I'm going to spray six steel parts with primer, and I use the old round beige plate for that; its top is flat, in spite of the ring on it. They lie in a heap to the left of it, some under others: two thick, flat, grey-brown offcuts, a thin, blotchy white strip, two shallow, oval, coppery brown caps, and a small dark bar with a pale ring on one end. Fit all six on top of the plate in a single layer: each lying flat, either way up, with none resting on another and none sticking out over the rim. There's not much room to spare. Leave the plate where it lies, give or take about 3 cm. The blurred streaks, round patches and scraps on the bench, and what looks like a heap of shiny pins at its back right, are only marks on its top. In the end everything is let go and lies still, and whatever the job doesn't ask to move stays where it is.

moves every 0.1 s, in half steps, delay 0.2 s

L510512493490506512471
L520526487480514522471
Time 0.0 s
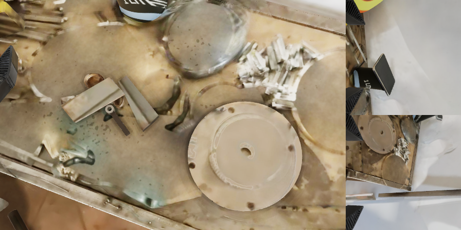C572 R541641244506560580600502491103e488597124 L422634322546522586588503452103e356615190

L526516489479518525476e448514573
L527512490480518526490e454522593
L528512492483520527500
L528510494484518525500
L529508496483518523500
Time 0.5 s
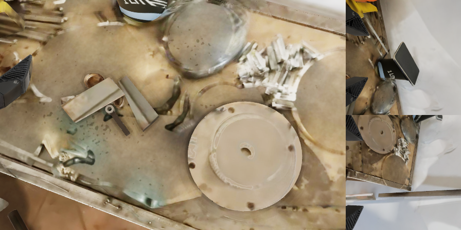C572 R541641244506560580600502491103e488597124 L427643318548549573580509441074e349618203

L530506497483518523500
L531504499483518523500
L534504500483518523500
L520512508481516528500e465438707
L512520501474518537500e480422713
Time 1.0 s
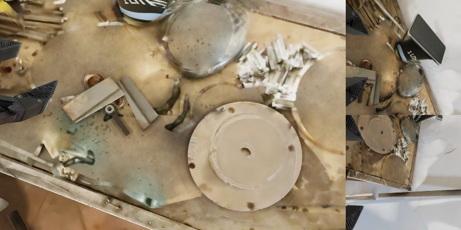C572 R541641244506560580600502491103e488597124 L434650312546571553567511426074e353626233

L510520497471520538500e486402716
L499516503472518540500e492392702
L486514512476514540500e499392673
L477508524485506531500e497412617
L486502528494502519500e501440570
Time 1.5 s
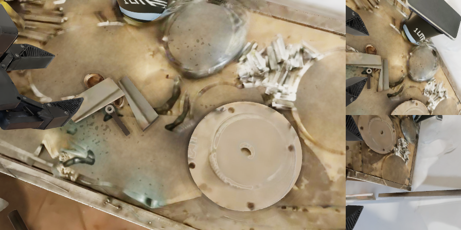C572 R541641244506560580600502491103e488597124 L442655307540586533554508416074e351617262

L502504508495506512500
L505506502494506510500
L510506502494506510500
L511508499492508511500e516460543
L509504500495506507500e506458537
